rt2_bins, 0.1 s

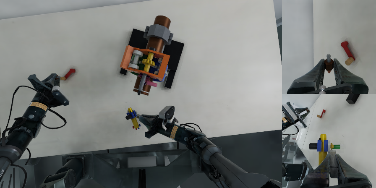R 207 -15 87, 34 82 -45, 29 -55 -78, 12. L 392 336 115, 80 -7 -59, -59 -12 -80, 21. Camera 296 -17 696, 2 1 -100, -5 -100 -1

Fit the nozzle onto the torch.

0 128 128 128 128 128 128 255 128 121 129 129 125 119 255
